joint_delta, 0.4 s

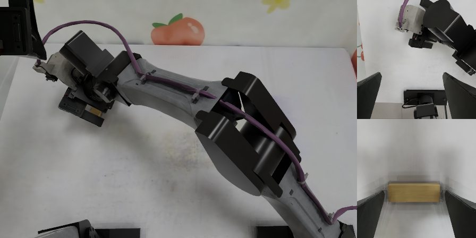R joints 53 140 112 -25 -13 -16, 332 249 24, 18 59 -78, 95 -30 -1, 87. L joints 12 85 111 -87 6 11, 276 277 326, 50 1 -86, -1 -100 -1, 87. Camera 59 48 614, 36 -1 -93, -1 -100 1

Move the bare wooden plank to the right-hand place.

R500501502493501500496 L500500500500500500501
